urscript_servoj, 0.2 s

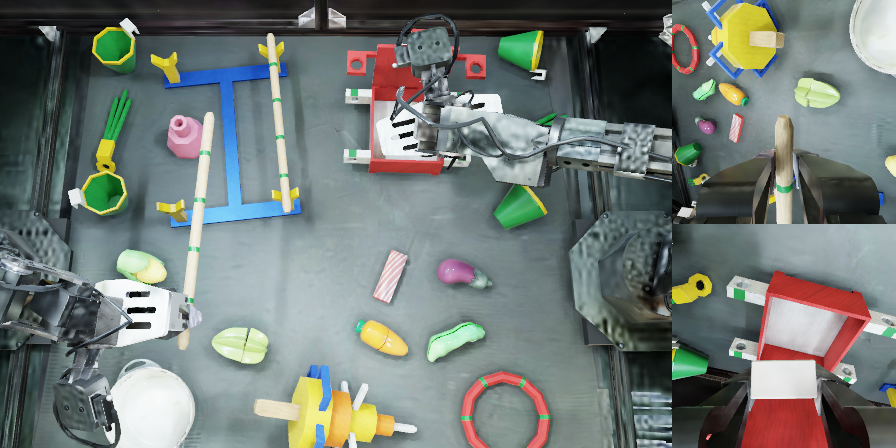R joints -19 1 22 -28 63 73, 193 -152 132, 44 -4 -90, -17 98 -13, 38. L joints -20 -23 34 10 52 69, -76 147 206, -3 -48 -88, 5 88 -48, 9. Camera -151 -21 908, 26 0 -97, 0 -100 0
servoj([-0.3250, 0.0087, 0.3927, -0.4832, 1.0984, 1.2693]) # right
rq_move(97) # right
servoj([-0.3425, -0.4085, 0.5926, 0.1760, 0.9136, 1.1976]) # left
rq_move(217) # left

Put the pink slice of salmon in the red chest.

servoj([-0.3159, 0.0521, 0.4391, -0.6056, 1.0098, 1.5047]) # right
rq_move(255) # right
rq_move(255) # left
